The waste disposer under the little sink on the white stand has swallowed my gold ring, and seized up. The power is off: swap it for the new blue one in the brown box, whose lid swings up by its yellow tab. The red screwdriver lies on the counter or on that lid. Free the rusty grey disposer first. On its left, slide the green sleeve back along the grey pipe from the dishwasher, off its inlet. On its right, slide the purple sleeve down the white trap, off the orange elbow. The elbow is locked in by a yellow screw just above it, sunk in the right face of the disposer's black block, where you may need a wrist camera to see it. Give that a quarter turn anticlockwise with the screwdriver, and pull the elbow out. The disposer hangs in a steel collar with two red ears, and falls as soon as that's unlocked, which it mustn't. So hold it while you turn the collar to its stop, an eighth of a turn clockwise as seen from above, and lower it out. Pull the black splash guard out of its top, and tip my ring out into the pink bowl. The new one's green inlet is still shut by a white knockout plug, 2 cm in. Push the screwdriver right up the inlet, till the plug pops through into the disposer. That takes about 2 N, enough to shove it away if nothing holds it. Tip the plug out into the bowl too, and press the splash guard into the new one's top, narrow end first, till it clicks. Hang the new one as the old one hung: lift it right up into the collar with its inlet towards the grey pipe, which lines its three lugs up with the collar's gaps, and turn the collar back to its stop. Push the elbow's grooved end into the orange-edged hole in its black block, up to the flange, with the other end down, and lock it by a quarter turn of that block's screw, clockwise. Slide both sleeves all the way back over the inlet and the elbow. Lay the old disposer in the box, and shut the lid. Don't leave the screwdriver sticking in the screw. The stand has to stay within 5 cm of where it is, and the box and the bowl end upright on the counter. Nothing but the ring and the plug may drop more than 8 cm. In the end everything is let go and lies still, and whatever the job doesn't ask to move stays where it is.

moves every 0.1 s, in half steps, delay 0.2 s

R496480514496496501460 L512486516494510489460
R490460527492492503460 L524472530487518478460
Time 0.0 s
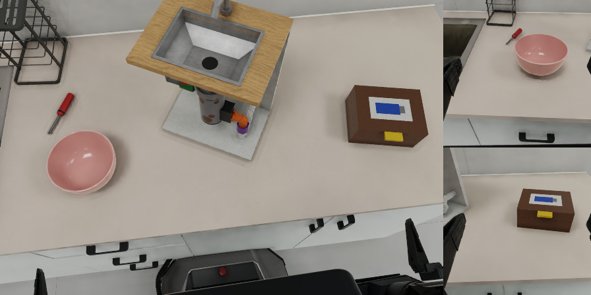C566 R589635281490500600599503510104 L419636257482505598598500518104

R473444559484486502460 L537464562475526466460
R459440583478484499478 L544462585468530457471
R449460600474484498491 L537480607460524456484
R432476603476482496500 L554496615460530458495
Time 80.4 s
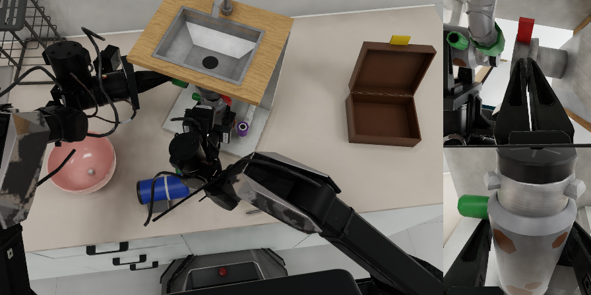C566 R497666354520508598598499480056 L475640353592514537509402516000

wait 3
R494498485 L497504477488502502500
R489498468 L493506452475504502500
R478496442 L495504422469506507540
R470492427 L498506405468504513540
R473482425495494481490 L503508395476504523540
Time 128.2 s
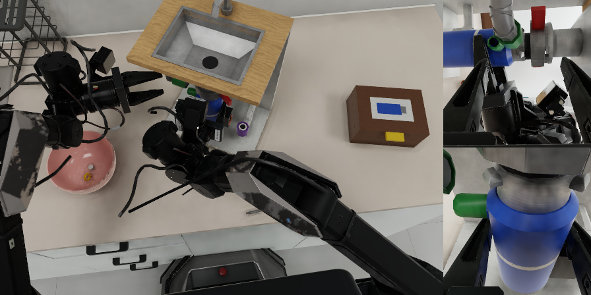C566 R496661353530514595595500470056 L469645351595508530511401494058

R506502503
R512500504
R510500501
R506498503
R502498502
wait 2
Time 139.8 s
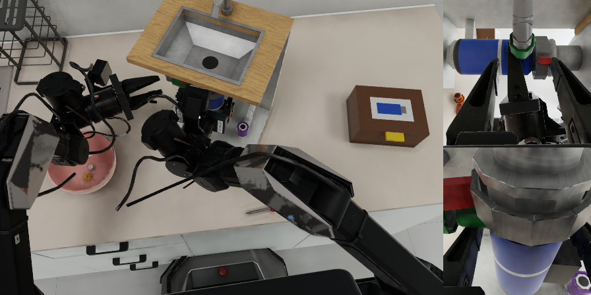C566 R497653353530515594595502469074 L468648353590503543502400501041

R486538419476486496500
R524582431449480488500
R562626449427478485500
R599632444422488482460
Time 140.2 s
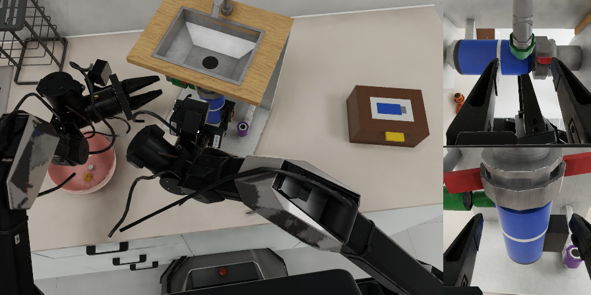C566 R494652340521528594597506477074 L468648353590503543502400501041

R613622430423498487460
R612610415422504493476
R613602407422512497495
R606586414425522501500
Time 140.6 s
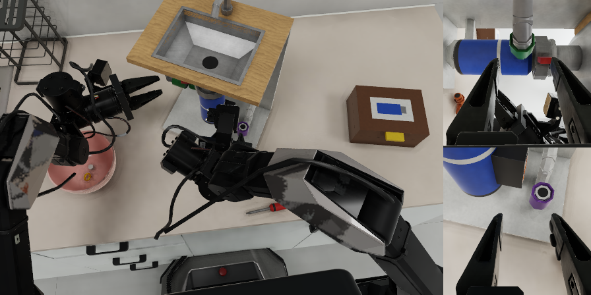C566 R510669329513569571599498483035 L468648353590503543502400501041

R595576417426528505500
R575562432432532510500
R559554444435538515500
R540542461439542519500
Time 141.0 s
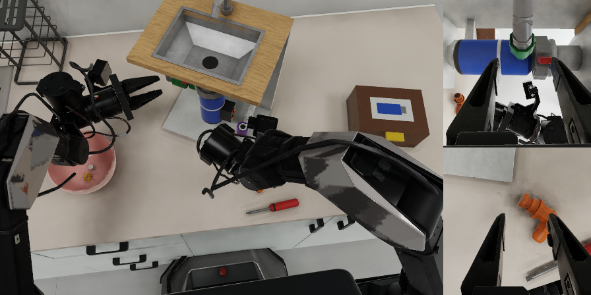C566 R522677316509594532595502469035 L468648353590503543502400501041

R532536472439544519500
R523526481440546522500
R519520483440546523500
R519520483449536517500
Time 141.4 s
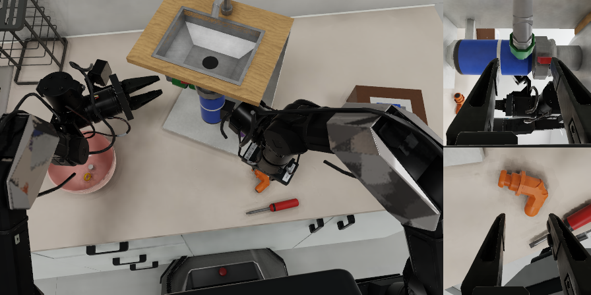C566 R524676314489599499581509442035 L468648353590503543502400501041

R519520483456528510500
R518528474467516501500
R518536472477508495500
R515538468479504491500
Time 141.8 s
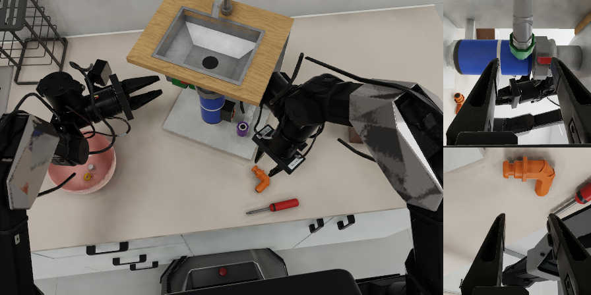C566 R524673316472595485568509427035 L468648353590503543502400501041

R515536468479502491500
R515536468479502491500
R513536470481502491500
R511528477485502494500
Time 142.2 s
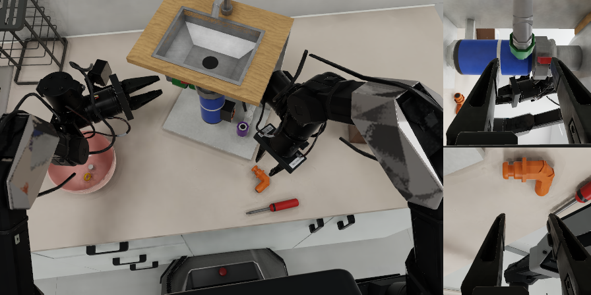C566 R524673315472595483567507427035 L468648353590503543502400501041

R506516485490500497500
R503508492
R503504496
hold
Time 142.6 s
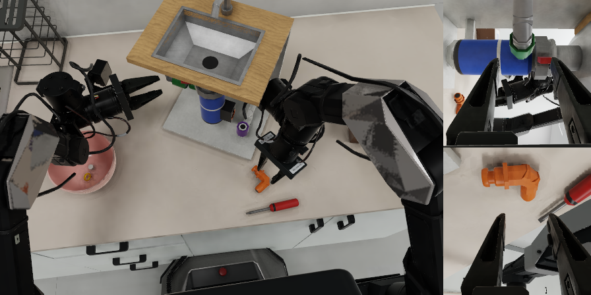C566 R526677313475594478567500426035 L468648353590503543502400501041

hold
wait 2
R497514495502496500500 L511500510
R494528489504494503500 L522502517498498500500
R490544484505490505500 L535502523
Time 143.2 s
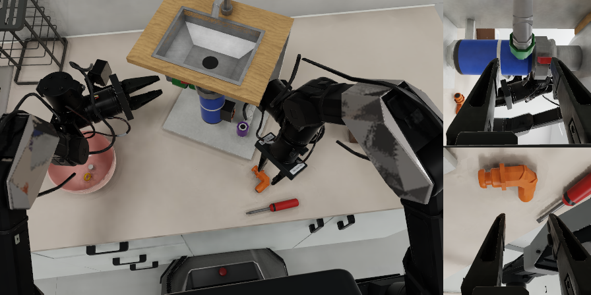C566 R526678312475594477567500426035 L468648354590503544503400501041

R488550482503490505500 L541506522
R492534487502494502500 L528504514
R492528489 L525504510
R489528492 L527502512
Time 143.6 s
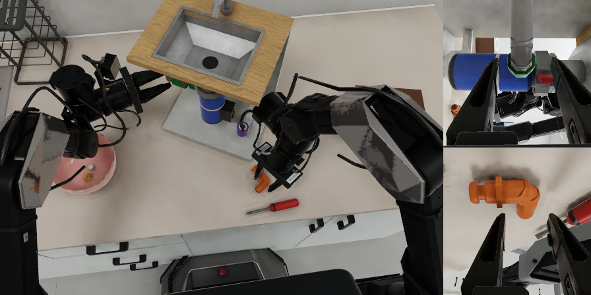C566 R525686310474594478571503429035 L473648358590503544502400502041

R493522493 L523502507
R497510495 L514502502
L504502501
R496500501
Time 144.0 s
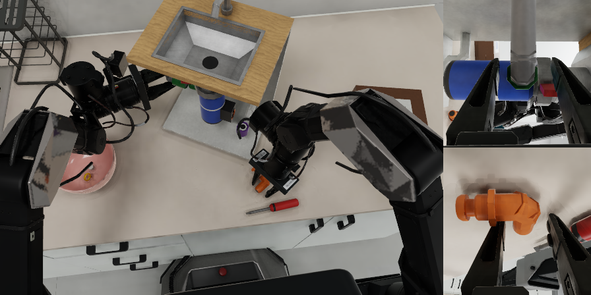C566 R524690309474594478571504430035 L476648359590503544502400501041

R496500499 L504502499
R496500499502500500474 L504502499498500498477
R498500500500500500474 L502502500498500498477
R498498500500498500487 L502502500500500500487
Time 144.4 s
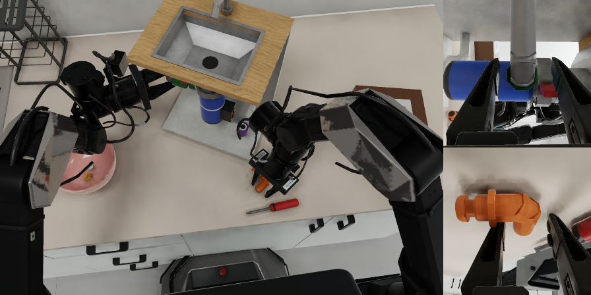C566 R523690309473594478571504430022 L476648359590503544502400502031

R500500502500500500492 L502498498502500500493
R500500500500500500492 L502498498500500500493
R500500500500500500492 L502500500500500500493
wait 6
L509498495
L515498492
L515498494
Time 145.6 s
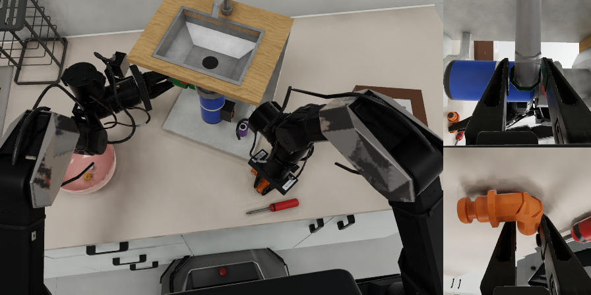C566 R523690309473594478571504430017 L477649359590503544502400503025

L511498496
L511498494
L511498494
L509498493
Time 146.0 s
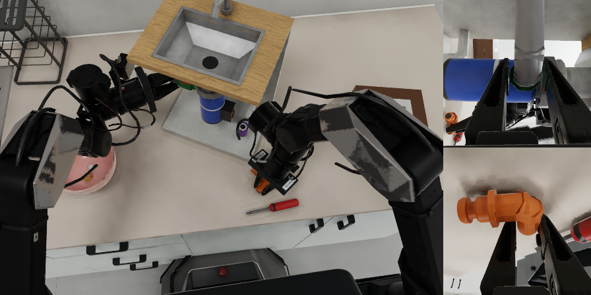C566 R523690309473594478571504430017 L480649358590503544502400503025

L509498493
L511498492
L509498491
L509498493
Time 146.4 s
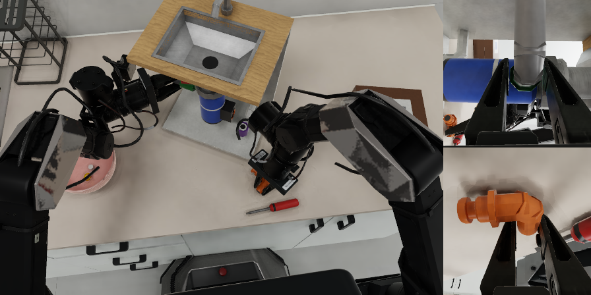C566 R523690309473594478571504430017 L481649358589503546502400502025

L509498493
L509498493
L509498493
L509498493
L509498495
L509498495
L509498495
L509498493
R500480502502498498490 L509500493500504500514
R501460504505498497490 L509498495500504498513
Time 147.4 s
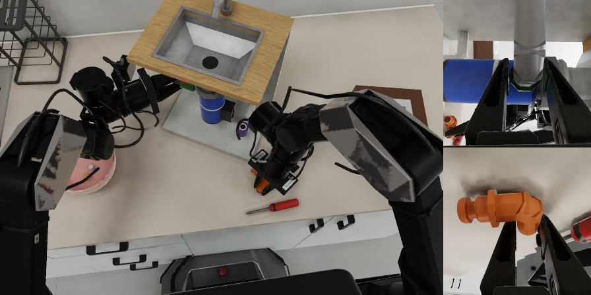C566 R523690309473594478571504430017 L481649358589503546502400502025

R502460516525492483490 L502498498500502500508
R504468529543486472490 L490502502
R496474530549482469490 L472500496
R495480534549482469490 L455500487
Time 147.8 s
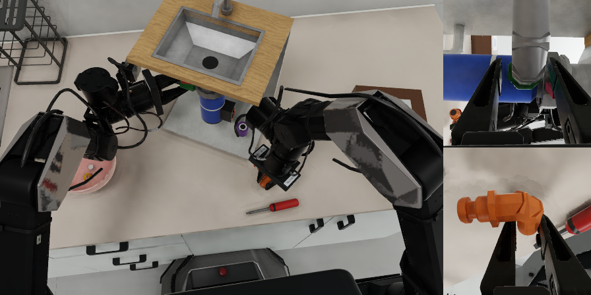C566 R525685312487599492575505434017 L483649356590503544502400503037

R490480539551484471490 L433496476
R489480545552484473490 L418492468
R487478547552484473490 L412482465
R491480549552486473490 L412474465
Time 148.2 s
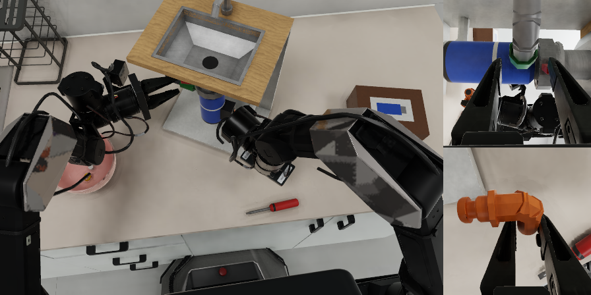C566 R525681321509595529583509445017 L473648351590503543502400503037

R490480553552488473490 L428474469
R494484552553492471490 L441478477
R497484548553496469490 L465490489
R500482540551498467490 L484498498
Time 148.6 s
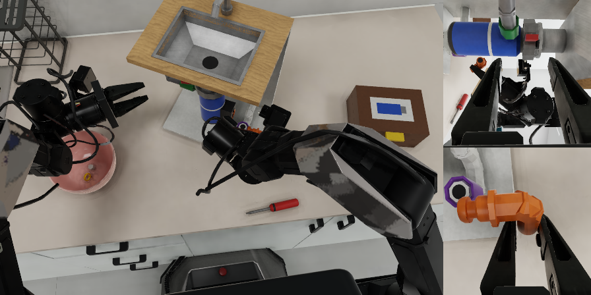C566 R524674334523572565589511456017 L459643345590503543502400503037

R487492532543500472490 L496502499
R474500528533502479490 L498504500
R478508515516502488490 L496502501
R489508504 L496502501
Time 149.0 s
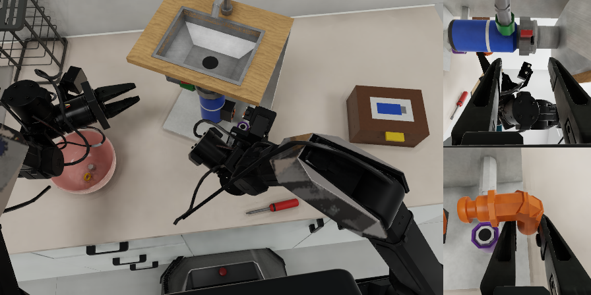C566 R522670341535542584591506459017 L457643345590503544502400503037

hold
hold
hold
hold
